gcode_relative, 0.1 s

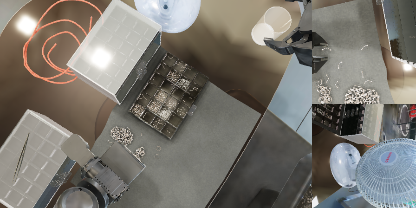R 196 -349 234, 82 10 -56, 14 -99 4, 105. L 297 147 28, 0 0 -100, -18 -98 0, 16. Camera 234 52 976, 9 -13 -99, -84 -55 0

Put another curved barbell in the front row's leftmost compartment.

T2 G91 G1 X0.3 Y1.2 Z-0.2 A0.0 B0.0 C0.0 S17.1
